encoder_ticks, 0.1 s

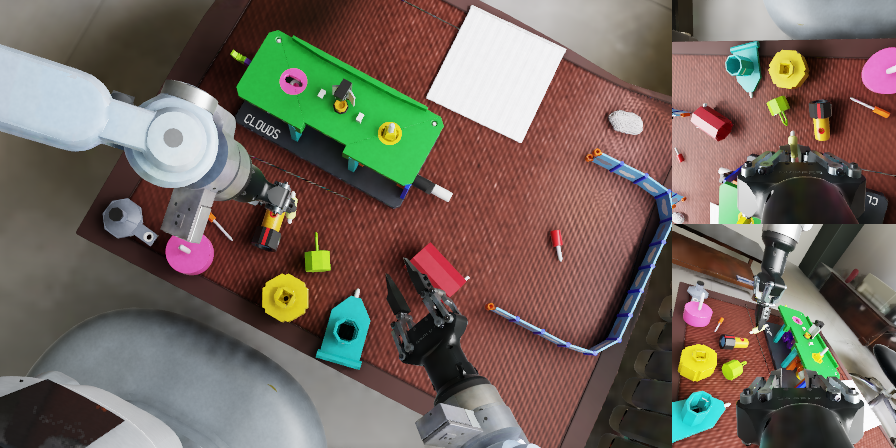R joints -61 1 -17 115 19 19 2, 374 -204 177, 57 68 -47, 80 -32 51, 32. L joints -20 -57 77 -105 23 -5 49, 395 -29 109, 10 -34 -93, -7 93 -35, 12. Camera 266 -169 1118, 13 7 -99, 45 -89 0
1352,2059,1856,3361,2266,2260,2067,32,1818,1404,2927,852,2308,1987,2605,12

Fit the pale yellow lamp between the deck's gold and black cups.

1352,2059,1856,3361,2266,2260,2067,32,1858,1441,2934,810,2496,2104,2519,0
